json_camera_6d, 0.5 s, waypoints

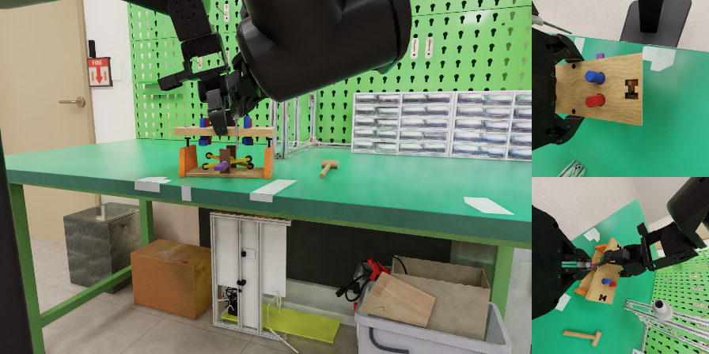R -61 -147 768, -36 42 83, 92 3 39, 13. L -97 -108 899, 22 96 17, 10 -19 98, 96. Camera 172, 0 -98 -19
{"right": {"position": [-0.061, -0.147, 0.768], "rotation": [-0.141, -0.905, 0.402, 0.922, 0.027, 0.386], "gripper": 0.013}, "left": {"position": [-0.097, -0.108, 0.899], "rotation": [-0.971, 0.196, 0.137, 0.099, -0.193, 0.976], "gripper": 0.096}}

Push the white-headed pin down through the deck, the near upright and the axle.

{"right": {"position": [-0.080, -0.156, 0.770], "rotation": [-0.089, -0.930, 0.357, 0.927, 0.053, 0.371], "gripper": 0.000}, "left": {"position": [-0.097, -0.107, 0.899], "rotation": [-0.971, 0.197, 0.137, 0.098, -0.193, 0.976], "gripper": 0.054}}
